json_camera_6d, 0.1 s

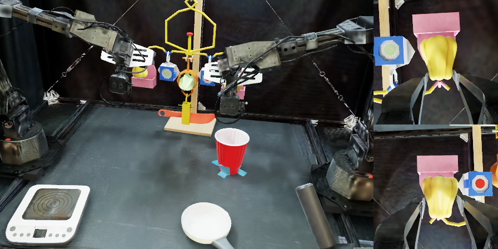R 134 -129 1009, 13 12 98, -99 -9 14, 42. L -147 -194 1073, 16 7 98, -97 -14 17, 32. Camera 618, 4 -88 -47
{"right": {"position": [0.134, -0.129, 1.009], "rotation": [-0.108, 0.988, -0.108, -0.986, -0.092, 0.138], "gripper": 0.042}, "left": {"position": [-0.147, -0.194, 1.073], "rotation": [-0.154, 0.987, -0.045, -0.975, -0.144, 0.172], "gripper": 0.032}}

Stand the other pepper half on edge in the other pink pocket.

{"right": {"position": [0.135, -0.135, 1.021], "rotation": [-0.098, 0.992, -0.081, -0.983, -0.084, 0.164], "gripper": 0.000}, "left": {"position": [-0.147, -0.194, 1.073], "rotation": [-0.153, 0.987, -0.045, -0.975, -0.143, 0.172], "gripper": 0.000}}
